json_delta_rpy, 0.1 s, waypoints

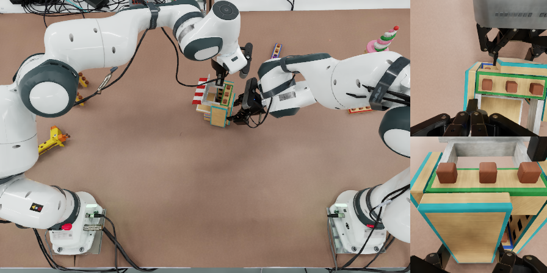R 386 -71 64, 13 70 -70, 98 -22 -3, 64. L 466 -27 171, 2 -1 -100, -98 18 -3, 1. Camera -89 23 1038, 35 1 -94, 0 -100 -1

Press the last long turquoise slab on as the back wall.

{"right": {"position": {"x": 5.9, "y": 16.5, "z": -1.6}, "rotation": {"roll": 3.6, "pitch": -1.6, "yaw": 0.9}, "grip": 0.26}, "left": {"position": {"x": -7.9, "y": 3.6, "z": -28.9}, "rotation": {"roll": 0.4, "pitch": 1.4, "yaw": -0.2}}}
